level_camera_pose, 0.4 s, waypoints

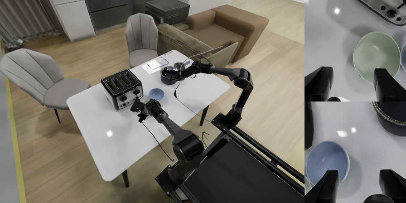R 165 709 746, -47 82 33, 84 30 46, 45. L -54 729 477, -28 84 46, 48 -30 83, 44. Camera 893, 0 79 61, 100 0 0
R541677436453582533584530546045 L486682369472584546548470583044

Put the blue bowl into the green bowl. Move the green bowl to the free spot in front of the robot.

R529681435458585532587527542044 L486685378479590538542473587043
